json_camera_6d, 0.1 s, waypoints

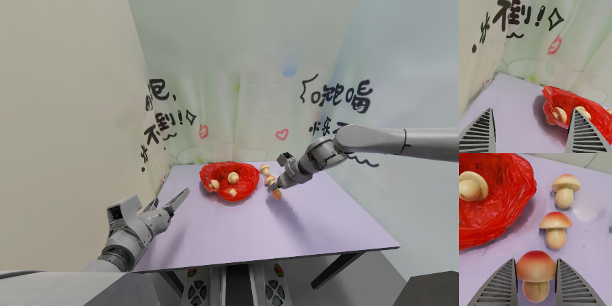R 230 180 669, -16 54 82, 93 -21 32, 64. L -218 161 498, 3 -21 98, 94 -33 -10, 119. Base. Camera 583, -1 -84 -55
{"right": {"position": [0.230, 0.180, 0.669], "rotation": [-0.341, -0.815, 0.469, 0.926, -0.205, 0.317], "gripper": 0.064}, "left": {"position": [-0.218, 0.161, 0.498], "rotation": [-0.341, -0.921, -0.190, 0.939, -0.327, -0.104], "gripper": 0.119}, "base": [0.000, 0.000, 0.000]}

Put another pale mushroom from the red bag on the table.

{"right": {"position": [0.231, 0.193, 0.676], "rotation": [-0.339, -0.814, 0.472, 0.927, -0.202, 0.316], "gripper": 0.030}, "left": {"position": [-0.218, 0.161, 0.498], "rotation": [-0.341, -0.921, -0.190, 0.939, -0.327, -0.104], "gripper": 0.119}, "base": [0.000, -0.001, 0.000]}
